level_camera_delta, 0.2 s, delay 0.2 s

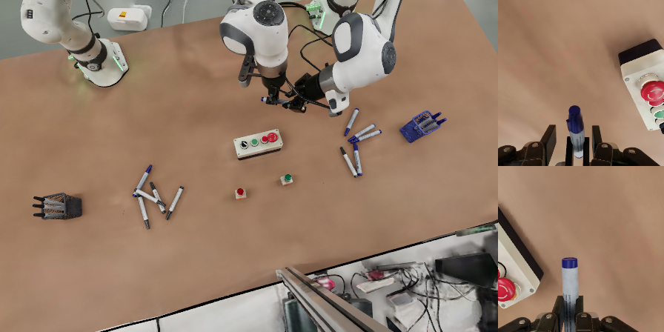R 93 793 469, 14 99 -3, 24 0 97, 15. L 136 784 461, -55 82 14, -24 1 -97, 40. Camera 951, 0 96 27, 100 0 0

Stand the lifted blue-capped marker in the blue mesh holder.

R500500500500500500485 L497505499500500500460
